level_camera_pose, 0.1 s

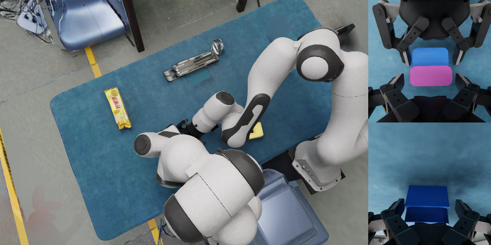R -8 1226 269, -48 81 -34, 59 1 -81, 85. L -40 1197 252, 30 94 19, 57 -2 -82, 85. Camera 1253, 0 96 29, 100 0 0
R498806317452581466559501419085 L490799313530594519557498418085

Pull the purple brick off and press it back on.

R503799321453581466558500419085 L488789311530593522559500419085
